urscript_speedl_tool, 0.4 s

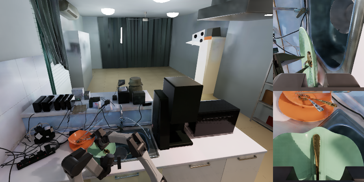R -280 892 914, -40 73 55, 62 -23 75, 29. L -273 904 828, -17 35 92, 5 94 -34, 4. Camera 992, 0 38 93, 100 0 0

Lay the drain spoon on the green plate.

speedl(in_tool([0.071, 0.029, -0.090, 0.00, 0.21, 0.07]), a=5) # right
rq_move(145) # right
speedl(in_tool([0.000, 0.000, 0.000, 0.00, 0.00, 0.00]), a=5) # left
rq_move(255) # left
